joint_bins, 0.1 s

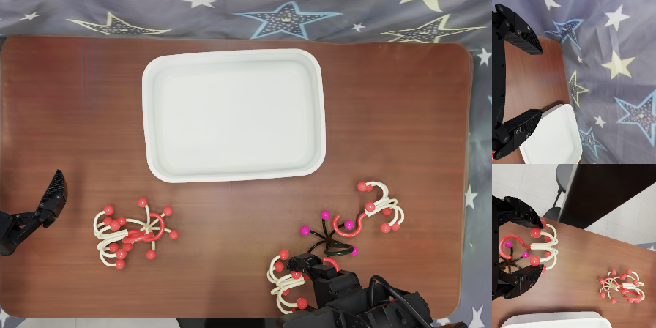R joints 47 -43 29 -146 58 32 68, 30 -113 143, -15 35 -93, 97 22 -7, 73. L joints 55 12 26 -133 14 21 -26, 265 336 199, 79 -22 -58, -26 -97 1, 105. Camera 281 -3 867, -4 -2 -100, 0 -100 2

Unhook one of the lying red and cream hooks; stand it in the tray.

104 136 139 133 135 121 152 76 128 128 128 128 128 128 128 255
